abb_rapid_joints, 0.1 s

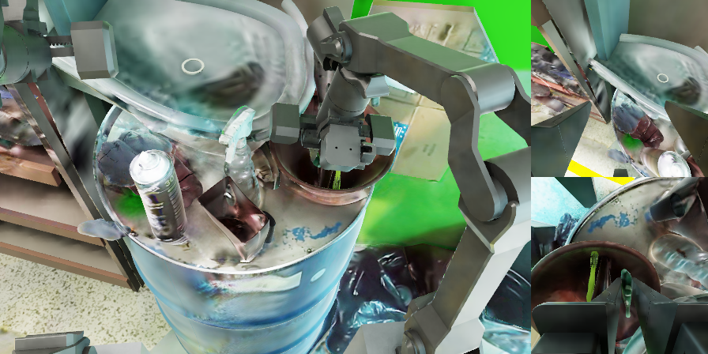R joints 15 100 75 -60 -7 -160, 320 -125 137, 6 15 -99, 9 98 15, 9. L joints 0 70 74 -43 -1 -1, 356 236 330, 77 2 -64, 3 -100 0, 86. Camera -119 10 717, 57 -6 -82, -8 -100 2
T_ROB_R: MoveAbsJ [14.6,99.7,75.2,-60.1,-7.3,-159.8], vmax, fine, tool0;
T_ROB_R: g_MoveTo 9.4;
T_ROB_L: MoveAbsJ [0.2,70.3,73.6,-43.2,-0.8,-0.8], vmax, fine, tool0;
T_ROB_L: g_MoveTo 86.0;

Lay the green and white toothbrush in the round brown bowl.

T_ROB_R: MoveAbsJ [13.9,101.0,76.8,-60.8,-6.8,-160.6], vmax, fine, tool0;
T_ROB_R: g_MoveTo 0.0;
